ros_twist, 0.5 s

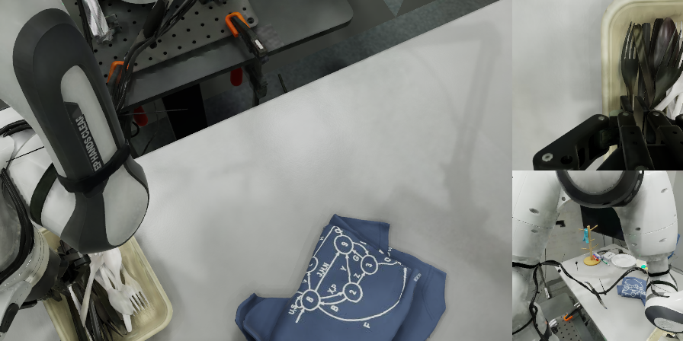R 431 -299 55, 7 -5 -100, -12 99 -6, 10. Camera 628 -82 808, -31 14 -94, 41 91 0

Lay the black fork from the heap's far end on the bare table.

twist: {linear: {x: 0.001, y: 0.001, z: -0.003}, angular: {x: 0.00, y: 0.00, z: 0.00}}
gripper: {position: 0.011}
